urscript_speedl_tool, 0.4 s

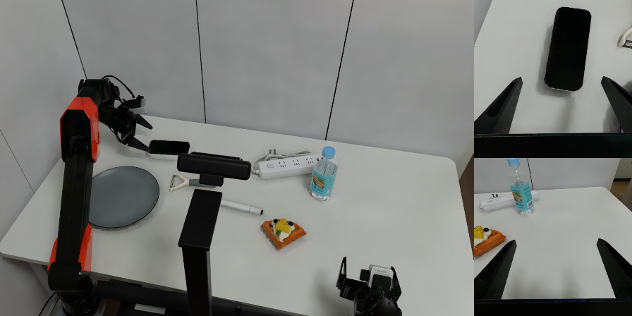R 277 827 486, 22 11 97, 97 5 -22, 94. L -280 884 969, 72 69 7, 8 2 -100, 94. Camera 945, 0 71 71, 100 1 0

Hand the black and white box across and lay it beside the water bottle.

speedl(in_tool([0.000, 0.000, 0.000, 0.00, 0.00, 0.00]), a=5) # right
rq_move(0) # right
speedl(in_tool([-0.019, 0.008, 0.058, 0.00, 0.00, 0.00]), a=5) # left
rq_move(0) # left
